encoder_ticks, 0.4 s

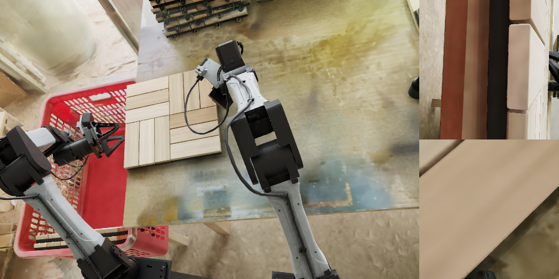R joints 22 141 108 -25 -22 -31, 518 49 21, 32 53 -78, 86 -51 1, 0. L joints 42 143 90 -56 73 25, 395 366 12, 56 -78 -28, 9 -28 96, 76. Camera -4 -213 857, 39 29 -88, 12 -96 -26
2304,3648,3271,1768,1801,1700,0,2524,3674,3072,1406,2874,2337,76

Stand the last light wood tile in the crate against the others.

2352,3666,3279,1772,1788,1697,0,2524,3674,3072,1406,2874,2337,76
